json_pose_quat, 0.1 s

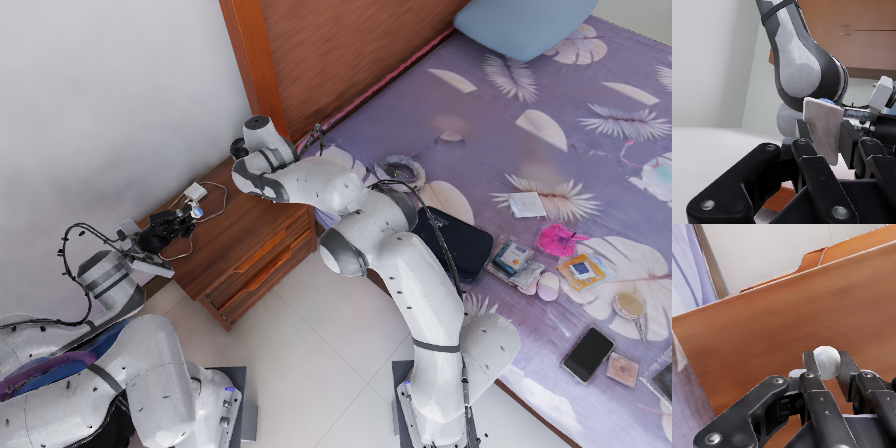R 616 144 55, -2 1 -100, -44 90 2, 22. L 436 330 254, 34 -84 42, 16 -39 -91, 29. Camera -141 -49 1135, 51 -1 -86, -3 -100 -1
{"right": {"position": [0.616, 0.144, 0.055], "rotation": [0.006, 0.224, -0.975, -0.009], "gripper": 0.022}, "left": {"position": [0.436, 0.330, 0.254], "rotation": [0.163, -0.103, 0.528, -0.827], "gripper": 0.029}}

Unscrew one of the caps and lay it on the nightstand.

{"right": {"position": [0.618, 0.157, 0.030], "rotation": [0.002, 0.216, -0.976, 0.002], "gripper": 0.000}, "left": {"gripper": 0.000}}
